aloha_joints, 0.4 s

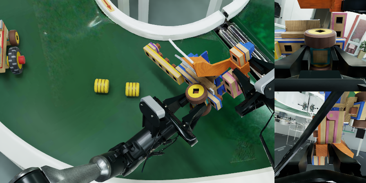R joints 3 91 -82 67 41 -84, 446 -130 315, 71 64 -30, -70 68 -19, 30. L joints -42 109 -54 -1 -56 -19, 398 -51 211, 75 -65 15, -66 -68 31, 31. Camera 10 22 1019, 42 9 -90, 20 -98 0
[-0.741, 1.894, -0.950, -0.022, -0.973, -0.329, 0.44, 0.052, 1.594, -1.427, 1.165, 0.718, -1.461, 0.43]

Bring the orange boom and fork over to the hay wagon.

[-0.741, 1.894, -0.950, -0.022, -0.973, -0.329, 0.01, 0.051, 1.632, -1.408, 1.216, 0.758, -1.507, 0.00]
